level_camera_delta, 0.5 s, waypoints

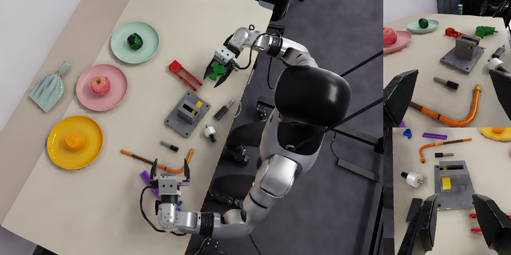R 65 852 427, -58 41 -70, -78 -3 63, 40. L -62 850 153, 0 20 98, 100 1 0, 82. Camera 972, 0 96 30, 100 0 0

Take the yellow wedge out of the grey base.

R487512475508492492499
